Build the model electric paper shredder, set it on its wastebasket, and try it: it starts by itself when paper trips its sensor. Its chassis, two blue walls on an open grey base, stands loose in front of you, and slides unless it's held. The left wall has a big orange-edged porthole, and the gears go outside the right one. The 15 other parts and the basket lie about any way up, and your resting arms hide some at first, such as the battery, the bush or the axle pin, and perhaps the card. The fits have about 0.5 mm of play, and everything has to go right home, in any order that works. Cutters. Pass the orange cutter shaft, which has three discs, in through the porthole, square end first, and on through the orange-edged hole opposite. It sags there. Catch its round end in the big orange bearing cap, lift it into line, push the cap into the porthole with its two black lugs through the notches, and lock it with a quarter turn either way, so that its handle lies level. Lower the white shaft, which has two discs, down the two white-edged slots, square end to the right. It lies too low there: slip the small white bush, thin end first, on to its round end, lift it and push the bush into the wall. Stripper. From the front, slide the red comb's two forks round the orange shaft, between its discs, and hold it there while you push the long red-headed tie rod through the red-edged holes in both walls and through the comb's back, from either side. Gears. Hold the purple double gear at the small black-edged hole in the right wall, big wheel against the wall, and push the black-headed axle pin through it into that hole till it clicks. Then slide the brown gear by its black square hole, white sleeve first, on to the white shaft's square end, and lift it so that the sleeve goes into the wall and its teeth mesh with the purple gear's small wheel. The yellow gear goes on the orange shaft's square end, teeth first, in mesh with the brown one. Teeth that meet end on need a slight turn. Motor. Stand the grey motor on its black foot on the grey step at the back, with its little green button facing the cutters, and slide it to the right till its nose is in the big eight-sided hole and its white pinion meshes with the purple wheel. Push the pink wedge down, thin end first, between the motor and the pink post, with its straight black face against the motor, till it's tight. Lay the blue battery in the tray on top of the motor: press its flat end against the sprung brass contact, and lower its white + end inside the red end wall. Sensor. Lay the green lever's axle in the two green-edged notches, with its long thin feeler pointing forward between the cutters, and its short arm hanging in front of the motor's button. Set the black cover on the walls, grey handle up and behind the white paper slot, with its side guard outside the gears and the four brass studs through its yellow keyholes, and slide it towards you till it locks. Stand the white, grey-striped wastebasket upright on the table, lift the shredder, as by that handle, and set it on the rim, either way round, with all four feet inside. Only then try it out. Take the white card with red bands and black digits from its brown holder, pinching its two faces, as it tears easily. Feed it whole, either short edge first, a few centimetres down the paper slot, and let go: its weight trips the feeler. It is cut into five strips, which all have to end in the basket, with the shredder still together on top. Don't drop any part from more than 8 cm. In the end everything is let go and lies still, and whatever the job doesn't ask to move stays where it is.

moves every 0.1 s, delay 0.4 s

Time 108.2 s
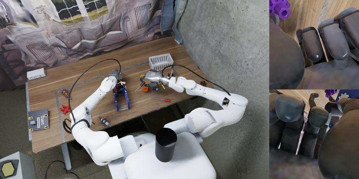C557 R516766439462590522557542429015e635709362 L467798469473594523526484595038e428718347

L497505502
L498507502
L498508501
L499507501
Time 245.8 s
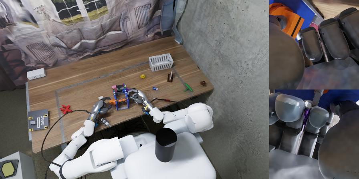C557 R486784426400492497505476403000e596744370 L455793414576553538458496590016e413732289

R498500497 L500500500500500500490
R498500497
R499500498
R499500498
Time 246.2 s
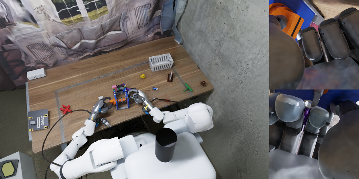C557 R487784427400492497505476403000e596744370 L456793414576553538458496590016e413732289

R499500498
L501500499
L502499498
L502499498
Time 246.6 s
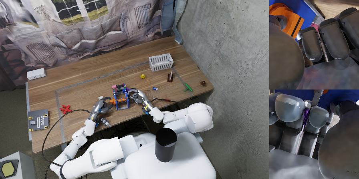C557 R486784427400492497505476403000e596744370 L456793414576553538457496590016e413732289

L503499498
L503499498
L503499498
L503499498
L503499498
L503499499
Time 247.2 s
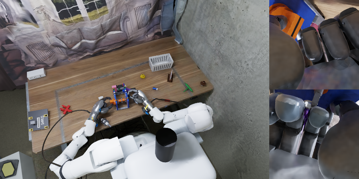C557 R486784427400492497505476403000e596744370 L456793414575553539457496590016e413732289

L502500499
hold
L502500500
L503501501
L504501502
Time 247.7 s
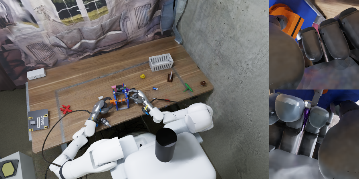C557 R486784426400492496505476403000e596744370 L456793413575553538457495590016e413732289

L504502502
L504502502
L505502502
L500500500
L500500500
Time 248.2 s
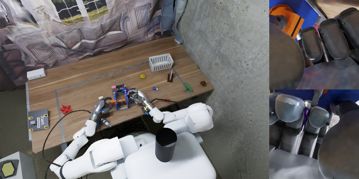C557 R486784426400492497505476403000e596744370 L457793414576553539457495590016e413733289

hold
hold
hold
L501500500493500498490
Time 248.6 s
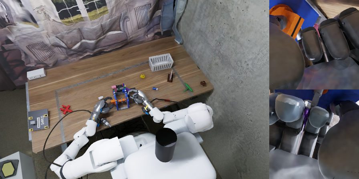C557 R486784427400492497505476403000e596744370 L458793414576553539457495590016e413732289

L501500500487500497490
L502500500484501497490
L501499500484501497490
L501499500484500497490
R499500498 L501499499484500497490
R499500498 L501499500484501497490
R499500498 L501499500483501497490
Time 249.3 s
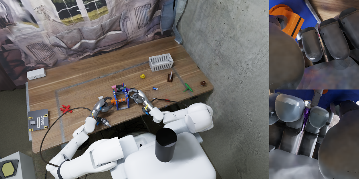C557 R487784427400492497505476403000e596744370 L458793414579555528457517589016e409727288

R499500498 L501499500483501496490
R499500498 L501499500484501496490
R499500498 L500499500484500497490
L500499501484500497490
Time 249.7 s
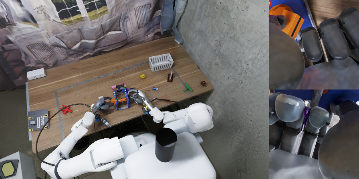C557 R487784427400492497505476403000e596744370 L458793414582556515459539582016e406722290

L501499501484501496490
L501500501483500496490
L501500502483500496490
L501499502483500496490
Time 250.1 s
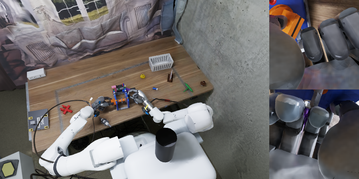C557 R486784427400492497505476403000e596744370 L458793414585553502461559571016e404720296

L501500502483500495490
L501500502484500495490
L501500502484500495490
L501500502483500496490
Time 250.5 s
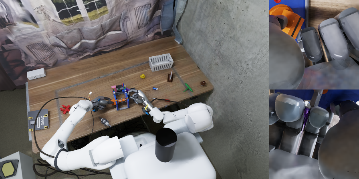C557 R486784426400492497505476403000e596744370 L458793414588547490465576555016e404719304

L501500502483500496490
L502500502483500496490
L502500502483500496490
L502500502483499496490
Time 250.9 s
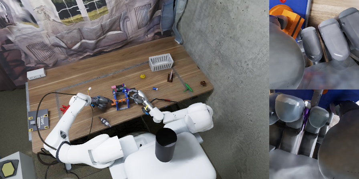C557 R486784426400492497505476403000e596744370 L458793414590538480471589536016e406718316

L502500502483499496490
L502500502482500496490
L502500502489500497490
L502500503496500499490
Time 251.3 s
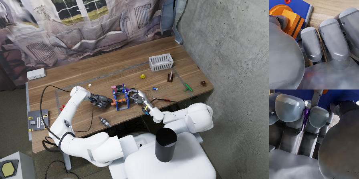C557 R486784426400492497505476403000e596744370 L458793414592527472476596514016e410715329

L502501502
L502501502
L502501501
L502501501
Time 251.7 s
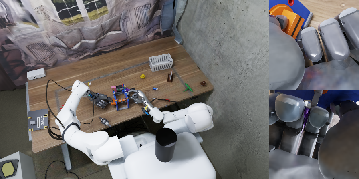C557 R486784426400492496505476403000e596744370 L458792413593519469480598499016e415712339

L502500501
L502500501
L501501501500500500521
L501501501500500500521
L501501501500500500516
L498501500
hold
